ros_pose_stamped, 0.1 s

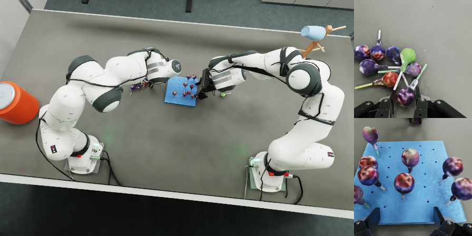R 429 -85 21, 5 67 -74, 100 -7 1, 84. L 468 216 14, 19 51 -84, 94 -35 0, 32. Camera -200 -5 1206, 34 2 -94, 9 -100 2
right_pose: {position: {x: 0.4289, y: -0.0848, z: 0.0205}, orientation: {x: -0.681, y: -0.639, z: -0.263, w: 0.243}}
right_gripper: {position: 0.0845}
left_pose: {position: {x: 0.4677, y: 0.2160, z: 0.0142}, orientation: {x: -0.786, y: -0.548, z: -0.234, w: 0.163}}
left_gripper: {position: 0.0316}

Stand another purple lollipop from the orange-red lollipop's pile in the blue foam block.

right_pose: {position: {x: 0.4291, y: -0.0840, z: 0.0016}, orientation: {x: -0.680, y: -0.640, z: -0.259, w: 0.245}}
right_gripper: {position: 0.0849}
left_pose: {position: {x: 0.4657, y: 0.2156, z: 0.0174}, orientation: {x: -0.786, y: -0.548, z: -0.235, w: 0.163}}
left_gripper: {position: 0.0003}
